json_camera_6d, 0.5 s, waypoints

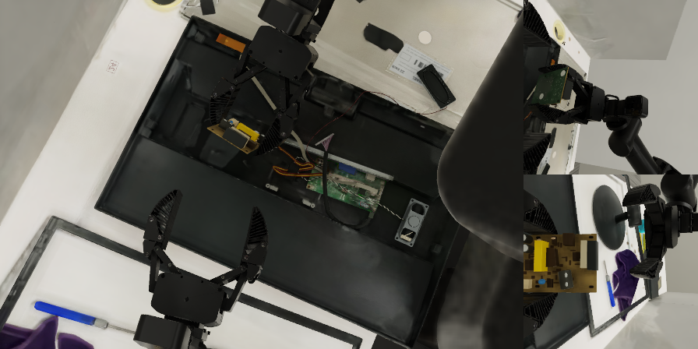R -31 -51 882, -47 84 27, -85 -51 13, 63. L -55 29 795, 23 -93 29, 97 21 -12, 93. Camera 980, 0 -18 -98
{"right": {"position": [-0.031, -0.051, 0.882], "rotation": [-0.247, 0.166, -0.955, -0.850, -0.510, 0.131], "gripper": 0.063}, "left": {"position": [-0.055, 0.029, 0.795], "rotation": [-0.047, -0.306, -0.951, 0.971, 0.208, -0.115], "gripper": 0.093}}

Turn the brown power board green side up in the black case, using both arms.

{"right": {"position": [-0.027, -0.047, 0.871], "rotation": [-0.111, -0.042, -0.993, -0.865, -0.487, 0.118], "gripper": 0.022}, "left": {"position": [-0.043, -0.009, 0.802], "rotation": [-0.007, -0.202, -0.979, 0.889, 0.447, -0.099], "gripper": 0.088}}
